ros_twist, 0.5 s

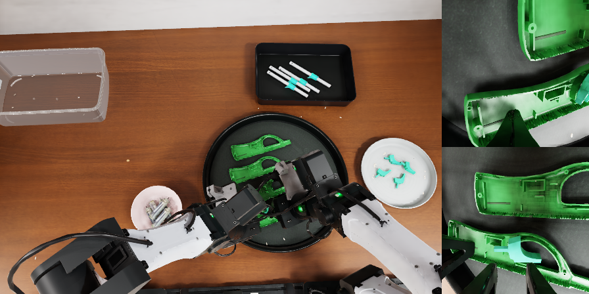R 194 -105 60, 14 41 -90, 35 -87 -34, 23. L 165 -38 20, 13 -39 -91, 25 -88 41, 0. Camera 21 28 897, 37 -1 -93, -4 -100 0

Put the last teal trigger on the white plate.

right_twist: {linear: {x: -0.001, y: 0.000, z: 0.000}, angular: {x: 0.00, y: 0.00, z: 0.00}}
right_gripper: {position: 0.024}
left_twist: {linear: {x: 0.001, y: 0.000, z: 0.000}, angular: {x: 0.00, y: 0.00, z: 0.00}}
left_gripper: {position: 0.000}
